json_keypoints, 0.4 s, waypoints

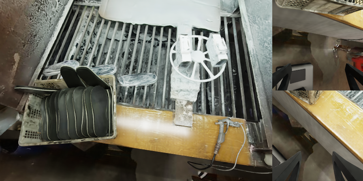R 529 -408 272, 53 47 -71, 66 -75 0, 48. L 488 241 272, 45 -48 -76, 1 -84 53, 84. Base. Camera 690 -314 939, 37 5 -93, 7 -100 -2
{"right": {"points": [465.6, -463.4, 357.5, 506.1, -382.0, 272.1, 551.3, -433.1, 272.0]}, "left": {"points": [433.9, 297.9, 362.6, 488.1, 196.8, 299.6, 487.3, 284.9, 243.8]}, "base": [0.0, 0.0, 0.000]}

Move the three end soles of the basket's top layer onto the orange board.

{"right": {"points": [465.5, -463.2, 357.5, 506.4, -382.2, 272.1, 551.0, -432.8, 272.1]}, "left": {"points": [434.0, 297.9, 362.6, 488.2, 196.9, 299.6, 487.3, 284.8, 244.0]}, "base": [16.9, -10.7, 0.000]}
